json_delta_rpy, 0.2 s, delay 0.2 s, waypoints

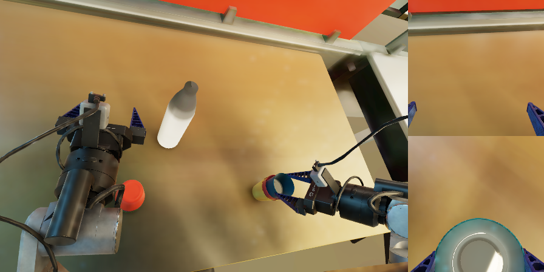R 244 -263 144, 46 47 -75, 70 -71 -1, 74. L 439 218 221, 95 -15 -27, -15 -99 2, 103. Camera 158 198 716, 37 -35 -86, -13 -94 32

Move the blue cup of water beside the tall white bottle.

{"right": {"position": {"x": 2.5, "y": -0.8, "z": 58.5}, "rotation": {"roll": -0.6, "pitch": -0.7, "yaw": 0.2}, "grip": 0.67}}
